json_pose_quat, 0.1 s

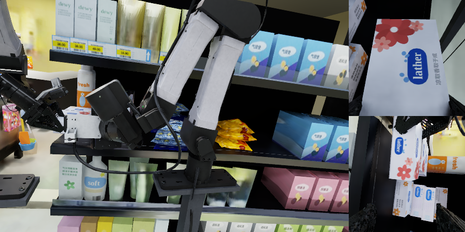R 159 19 87, 89 36 -29, 29 5 96, 59. L 251 123 56, -5 -79 -61, -100 4 3, 60. Camera -415 -3 282, 92 -32 -24, -29 -95 14
{"right": {"position": [0.159, 0.019, 0.087], "rotation": [0.315, 0.468, 0.652, 0.506], "gripper": 0.059}, "left": {"position": [0.251, 0.123, 0.056], "rotation": [0.326, 0.628, -0.642, 0.294], "gripper": 0.060}}

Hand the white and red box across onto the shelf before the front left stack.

{"right": {"position": [0.169, 0.002, 0.085], "rotation": [0.316, 0.519, 0.610, 0.508], "gripper": 0.060}, "left": {"position": [0.268, 0.136, 0.034], "rotation": [0.323, 0.635, -0.623, 0.323], "gripper": 0.053}}
